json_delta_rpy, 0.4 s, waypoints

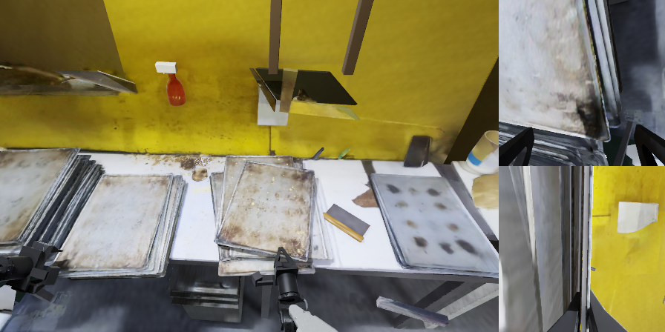R 543 -30 82, 100 6 -8, 8 0 100, 6. L 489 680 125, 45 -12 -88, -86 22 -47, 84. Base. Camera 157 60 858, 71 1 -70, -1 -100 -2

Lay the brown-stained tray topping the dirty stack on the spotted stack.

{"right": {"position": {"x": -13.0, "y": 1.1, "z": 7.4}, "rotation": {"roll": 0.2, "pitch": -2.2, "yaw": 0.1}, "grip": 0.00}, "left": {"position": {"x": 0.2, "y": 0.0, "z": 0.1}, "rotation": {"roll": 0.0, "pitch": -0.1, "yaw": 0.0}}}
